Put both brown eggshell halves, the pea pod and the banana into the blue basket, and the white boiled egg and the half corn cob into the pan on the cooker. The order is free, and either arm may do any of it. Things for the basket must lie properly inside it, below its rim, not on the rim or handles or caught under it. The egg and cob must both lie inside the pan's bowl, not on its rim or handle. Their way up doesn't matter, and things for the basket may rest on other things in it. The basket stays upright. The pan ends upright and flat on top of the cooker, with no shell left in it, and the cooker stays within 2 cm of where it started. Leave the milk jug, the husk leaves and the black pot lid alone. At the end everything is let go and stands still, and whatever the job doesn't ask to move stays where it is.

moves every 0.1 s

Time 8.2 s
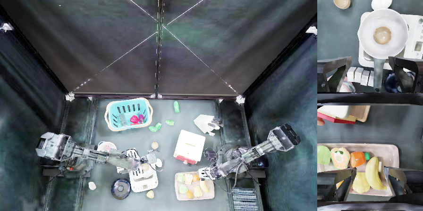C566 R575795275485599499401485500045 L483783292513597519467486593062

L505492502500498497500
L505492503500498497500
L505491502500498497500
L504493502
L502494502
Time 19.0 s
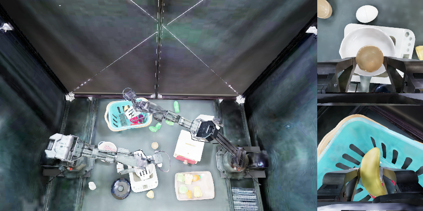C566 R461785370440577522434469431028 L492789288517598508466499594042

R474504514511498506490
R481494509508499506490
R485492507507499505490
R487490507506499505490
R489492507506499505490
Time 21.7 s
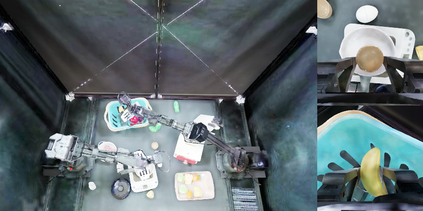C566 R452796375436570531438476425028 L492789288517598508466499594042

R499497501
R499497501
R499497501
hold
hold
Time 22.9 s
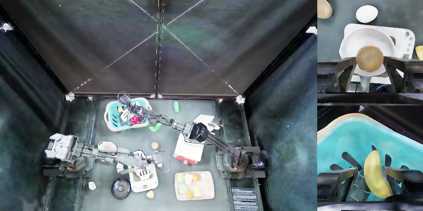C566 R452795375435570530438475425041 L492789288517598508466499594042

hold
R501502501
R501505500
R501504500
R508495502
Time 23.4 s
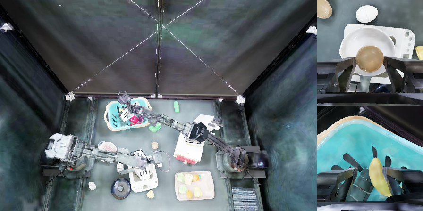C566 R452794375435570531438476425042 L492789288517598508466499594042

R515485503
R524465504
R531450508
R540448511499505499512
R547454513498508497512
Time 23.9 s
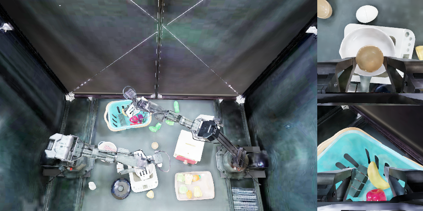C566 R464780377437571531437476426050 L492789288517598508466499594042

R548468510497509495507
R546478509498509495500
R542487508498509494500
R542491508497509494500
R544494508497510494500
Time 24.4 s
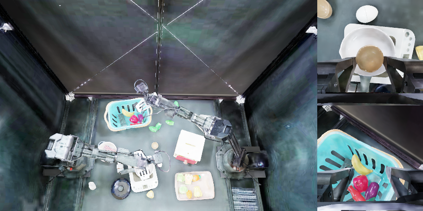C566 R482770380447576536426479436053 L492789288517598508466499594042

R544497509497510494500
R545499510497511494500
R546503510497511493500
R545505508497511493500
R544508508497511493500
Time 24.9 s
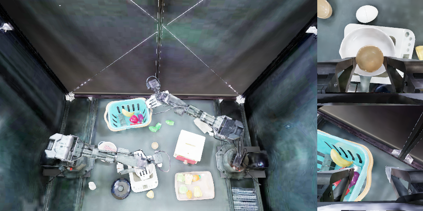C566 R500769383459581541416483449053 L492789288517598508466499594042

R545511508497511493500
R544512508497511493500
R544516509496511493500
R544519509496511493500
R543520508496511493500
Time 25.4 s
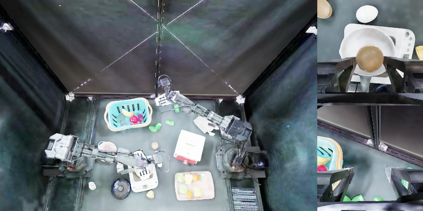C566 R518772386472586543408488464053 L492789288517598508466499594042

R542523507497511493500
R541526506497511494500
R540528506497510494500
R537531506497509494500
R532532506497509494500
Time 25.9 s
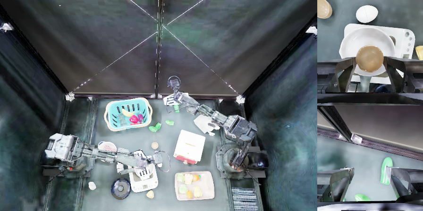C566 R533781388484589543403493478053 L492789288517598508466499594042

R527530504497507495500
R523528502497506495500
R517527502498504496500
R513526501498503497500
R511525500498503497500
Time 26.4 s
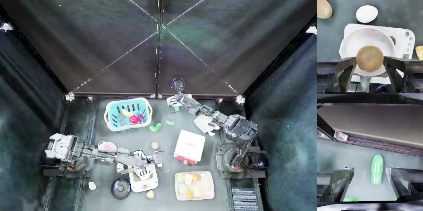C566 R539787389489590543401495484053 L492789288517598508466499594042

R510525500498503496500
R510524500497502496500
R509523500497502496500
R510523499497502496500
R509522499498502497500
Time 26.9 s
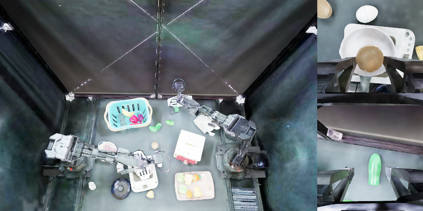C566 R541791389491590542401496486053 L492789288517598508466499594042

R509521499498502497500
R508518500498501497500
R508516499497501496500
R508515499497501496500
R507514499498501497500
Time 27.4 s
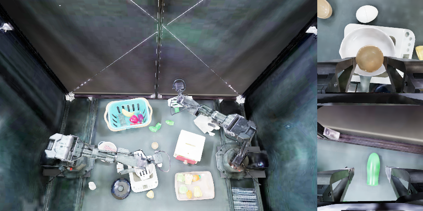C566 R542793389491590542401497487053 L492789288517598508466499594042

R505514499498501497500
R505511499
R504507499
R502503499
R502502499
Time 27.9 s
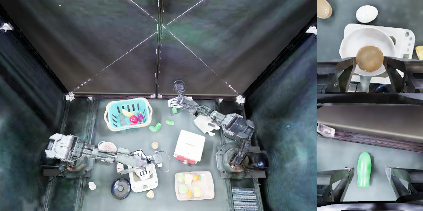C566 R543796389494591541401499488053 L492789288517598508466499594042

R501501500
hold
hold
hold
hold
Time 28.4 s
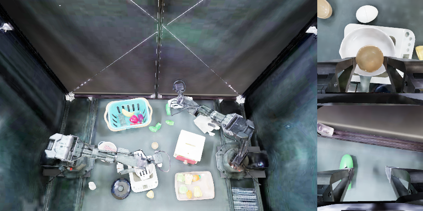C566 R543796389494591541401499488053 L492789288517598508466499594042

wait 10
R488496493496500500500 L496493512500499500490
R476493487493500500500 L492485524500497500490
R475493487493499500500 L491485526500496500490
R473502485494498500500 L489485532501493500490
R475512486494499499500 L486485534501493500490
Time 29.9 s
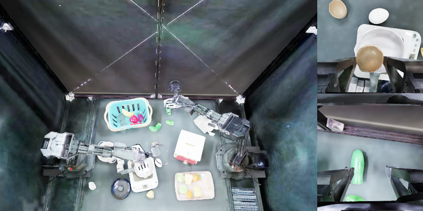C566 R536796386495594533401499489053 L489784296517598509462499592042

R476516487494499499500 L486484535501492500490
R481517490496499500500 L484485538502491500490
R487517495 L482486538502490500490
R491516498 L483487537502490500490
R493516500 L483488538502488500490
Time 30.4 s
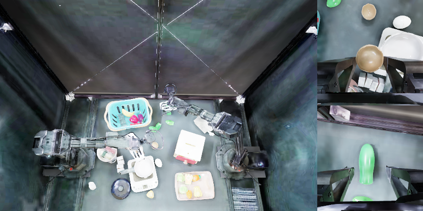C566 R531804384496596529401499489053 L483777311517598513450497586042

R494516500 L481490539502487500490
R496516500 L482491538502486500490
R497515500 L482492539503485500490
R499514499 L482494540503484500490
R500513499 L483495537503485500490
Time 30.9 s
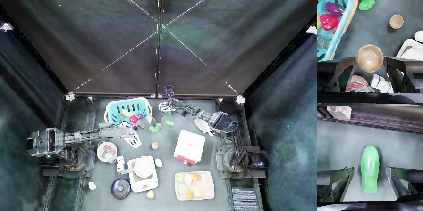C566 R529810385495595529401498489053 L477772328516597520433495574042

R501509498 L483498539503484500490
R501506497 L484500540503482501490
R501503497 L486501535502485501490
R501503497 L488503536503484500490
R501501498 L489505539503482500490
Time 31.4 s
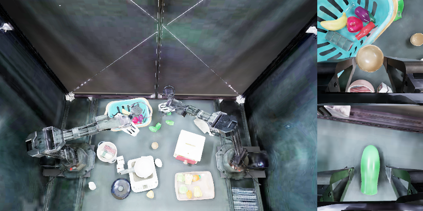C566 R529811385495596529401498489053 L471771343511596527418494557042

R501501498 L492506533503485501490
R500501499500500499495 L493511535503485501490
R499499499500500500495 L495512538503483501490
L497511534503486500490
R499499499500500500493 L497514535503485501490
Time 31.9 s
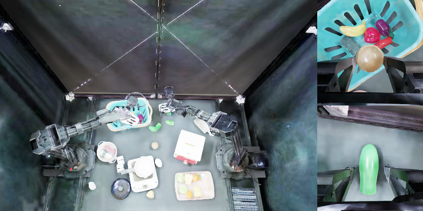C566 R530812385496596529401499489048 L467774357504594533407492536042

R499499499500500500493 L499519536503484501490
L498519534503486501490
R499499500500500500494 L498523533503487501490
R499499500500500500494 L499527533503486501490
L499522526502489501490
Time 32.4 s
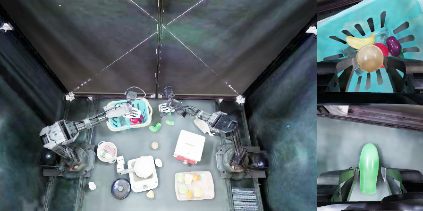C566 R530812384496596529401499489037 L467783369497593536402490517042

R499499501500500500479 L499524523502491501490
R499499501500500501480 L499528523502491500490
R499499501500500501487 L499534523502491500490
R499499501501500500487 L496537521502492501490
R500499501501500500487 L494536516501494502490
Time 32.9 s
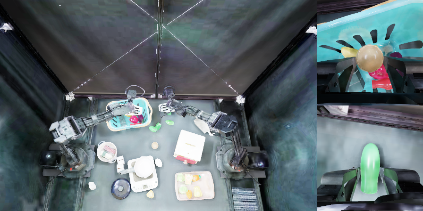C566 R530812384496596529401499489031 L467794377494592539400492505042

L493534512500497502490
R499489499 L493524508499498502490
R500481498 L494514505
R500479499 L493508502
R498476500 L494507502
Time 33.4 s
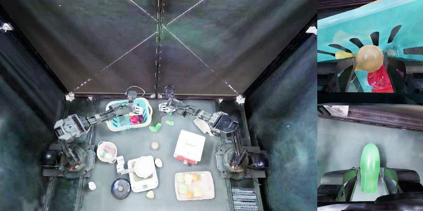C566 R530809384497596528401500490031 L467800379493592539400491504042

R498478499 L494506502
R498478499 L494506502
R497480499 L494506502
R497482500 L495505502
R498484500 L496503501
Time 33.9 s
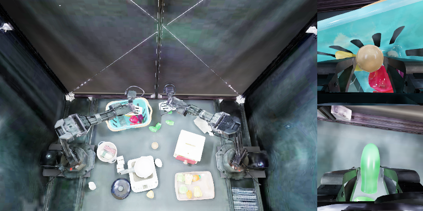C566 R530803384497596528401500490031 L466801380492592538401490503042

R499484499 L498503499
R498483500 L498502499
R498486500 L499501499
R499489501 L499501499
R498491500 L500501500
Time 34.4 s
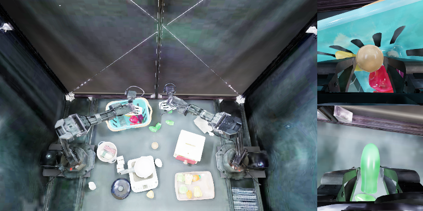C566 R530801383497596528401500490031 L466801380492592538401490503042

R499491501
R499492500
R498491501
R498494500
R499497500
hold
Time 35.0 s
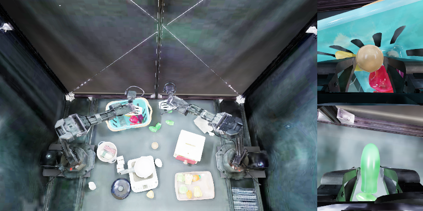C566 R530799383496596529401499489031 L466801380492592538401490503042

hold
hold
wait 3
L500500500500500500515
L500500500500500500515
L500500500500500500511
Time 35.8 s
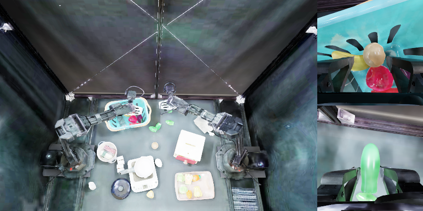C566 R530799383496596529401499489031 L466801380492592538401490503054

hold
hold
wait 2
L503489493
L505479486
L510464477
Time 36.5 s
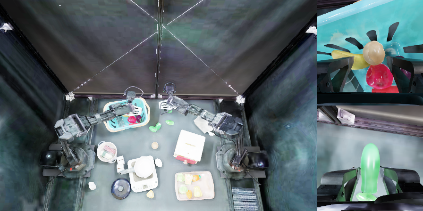C566 R530799383496596529401499489031 L464800378488593536401487501055

L518450471501503498500
L525441467502506496507
L526440465501508496507
L527444461500512496500
L527449458500514496500
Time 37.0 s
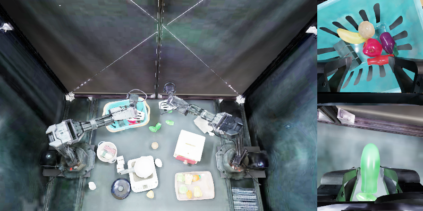C566 R530799383496596529401499489031 L470783363489593534401486508061

L527457458499515496500
L526464459499516497500
L522470464499514497500
L522474463499515496500
L522477461498517496500
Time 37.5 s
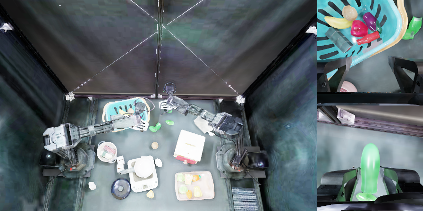C566 R530799383496596529401499489031 L477776346494595531405485527061

L521479464498516497500
L521482462498517497500
L522485460497518497500
L519487465497516497500
L520491464497516497500
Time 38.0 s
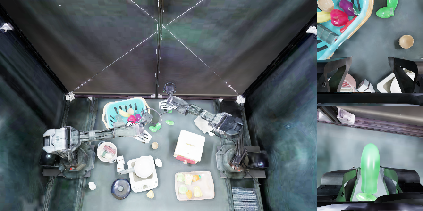C566 R530799383496596529401499489031 L483774331499597526413486548061

L520496462497518498500
L518497469498515498500
L519500466497517498500
L520503464496519498500
L518501470497515498500
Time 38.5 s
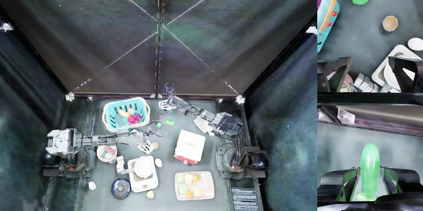C566 R530799383496596529401499489031 L488778318501598520426487566061

L519503467497516498500
L520506465497518498500
L518503471497515498500
L517504471497515497500
L517504475497514497500
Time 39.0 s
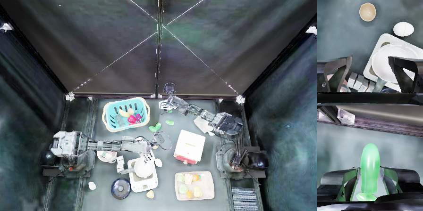C566 R530799383496596529401499489031 L492784307502599515440489580061

L516505476498513498500
L515502477498512497500
L514501481498510497500
L514500484498509497500
L513499487499508497500
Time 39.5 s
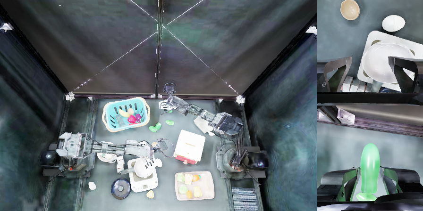C566 R530799383496596529401499489031 L494789301501599512450490586061

L512497487499507497500
L512497487499507496500
L512497488499507496500
L513497487499507496500
L511495489499505497500
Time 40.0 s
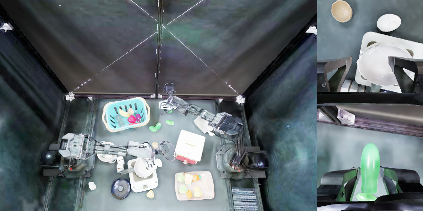C566 R530799383496596529401499489031 L496792299501599510455491589061

L510492490499504496500
L509491491500504496500
L509490492500504496500
L509490492500504496500
L509490493500503496500
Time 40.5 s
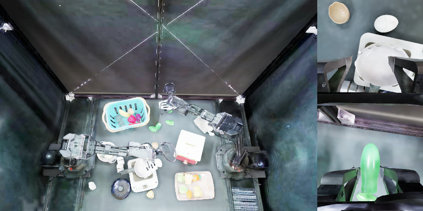C566 R530799383496596529401499489031 L497792298502599510457492590061

L506493494500502497500
L504494497
L503495499
L501496500
L501496500
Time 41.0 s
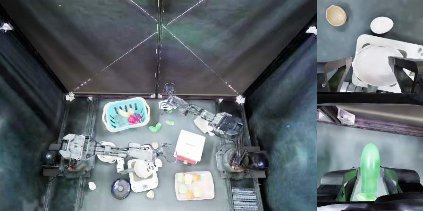C566 R530799383496596529401499489031 L498791297504599510458493590061

L500497499
L500497499
L500497499
L500499500
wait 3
R494486499500499501504 L514501499500498500500
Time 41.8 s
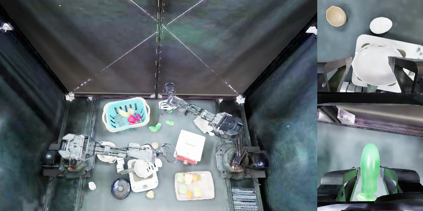C566 R530798383496596529401499489031 L499790296505599510458493590061

R488472498 L528502498500496500500
R487473497 L526506498500496501500
R483471496501498503500 L522516498500496502500
R480470496502498503500 L521523497500496502500
R479468496502498504500 L520526497500495503500
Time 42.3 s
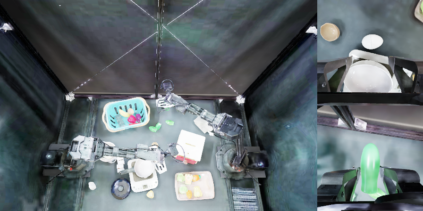C566 R524787382493595530401497487031 L510792295506599510453494588061

R475468494502498504500 L514525498500497502500
R471469494502497505500 L508525500
R471473494502497505500 L505523500
R468480493502496504500 L503523500
R466486493502496504500 L501523501
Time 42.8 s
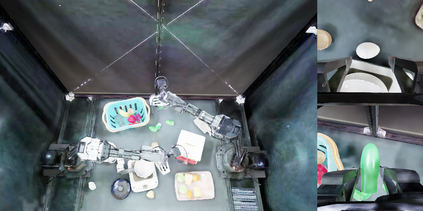C566 R512773380484593534402490482031 L514798295507599510452494588061

R466489493502496505500 L499522501
R464492493502496505500 L497524502500499503500
R461495492502496506500 L495527502500499504500
R462497492502496506500 L494526502500499504500
R461500492502496506500 L494526502500499503500
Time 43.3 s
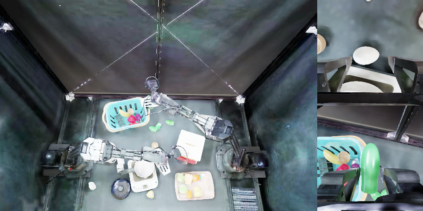C566 R496767377474589537405482475031 L514804295507599510452495588061

R458502492502495507500 L494526502500499503500
R460503493502496507500 L494525502500499503500
R459506493502495508500 L493524503500499503500
R458509493502495508500 L493523503500499503500
R461511494501495508500 L494521503500499503500
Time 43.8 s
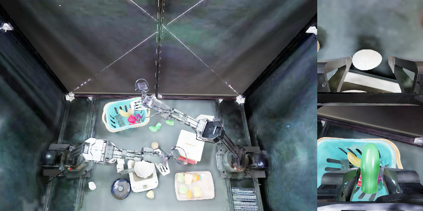C566 R479768374461584538409472468031 L514809295508599510452495588061

R461514493502495508500 L494517503500499504500
R460516494502494509500 L494514503500499504500
R463518494502495508500 L494512503500499503500
R465522494502495509500 L494511503500499503500
R466525494502494509500 L495511503500499503500
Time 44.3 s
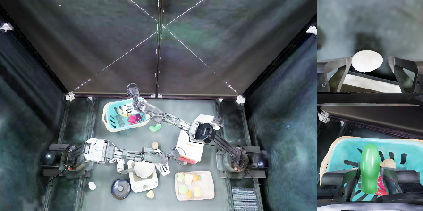C566 R464774371448577537416462460031 L514810295507599510452495588061

R472531496501495507500 L494511503500499503500
R480537497500497503500 L495508502
R486538497 L496506503
R489541498 L498503503
R491536498 L499501502
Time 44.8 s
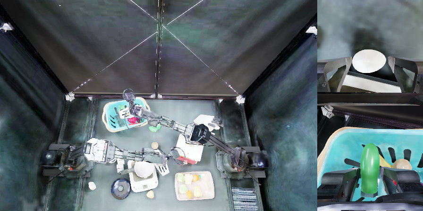C566 R456788370443574536420459457031 L513813295504599510452493588061

R493536497
R497525498 L500501500500499500494
R499517499 L500501500500499500494
R500510500 L501499500500500500488
R500510499 L500500500500500500488
